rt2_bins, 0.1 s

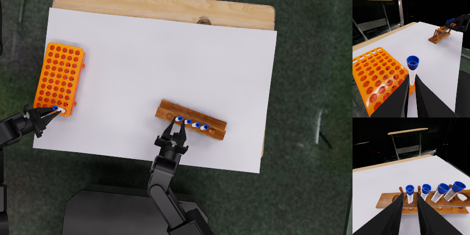R 506 -128 102, 92 -17 -34, -22 -97 -10, 27. L 495 268 97, 52 -74 -43, -81 -59 4, 11. Camera 469 -128 1507, 4 1 -100, 12 -99 0

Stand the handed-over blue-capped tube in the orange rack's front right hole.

0 129 128 128 128 128 128 185 128 128 127 128 128 128 242
